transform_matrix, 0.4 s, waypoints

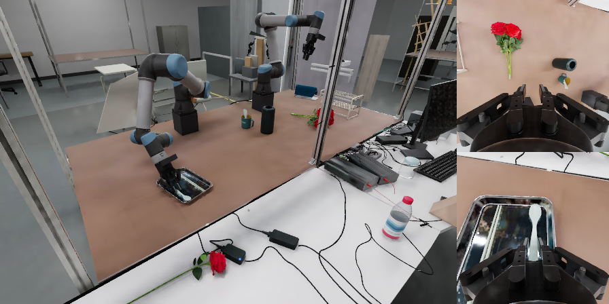R 631 -782 25, 57 15 -81, 25 -97 0, 19. L 368 456 499, 1 -28 -96, 3 -96 28, 28. Camera 1535 -1110 777, -70 51 -51, 59 81 -1
right matrix: 0.784 0.253 0.566 0.631 0.206 -0.967 0.147 -0.782 0.585 0.002 -0.811 0.025; gripper: 0.019
left matrix: 0.999 0.032 0.009 0.368 0.033 -0.960 -0.278 0.456 -0.001 0.278 -0.961 0.499; gripper: 0.028

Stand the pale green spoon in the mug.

right matrix: 0.793 0.245 0.557 0.629 0.202 -0.970 0.139 -0.783 0.574 0.002 -0.819 0.030
left matrix: 0.999 0.032 0.010 0.368 0.034 -0.960 -0.277 0.456 0.000 0.277 -0.961 0.499
